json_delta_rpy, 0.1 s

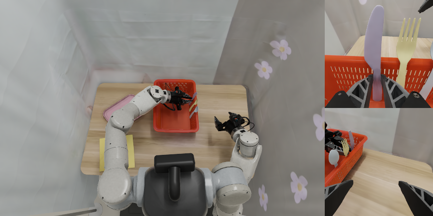R 357 -307 156, 80 20 -56, 25 -97 1, 82. L 506 -156 78, 3 -90 -44, -100 -2 -3, 13. Camera -32 34 1228, 39 -1 -92, -6 -100 -1

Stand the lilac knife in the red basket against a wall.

{"left": {"grip": 0.09}}
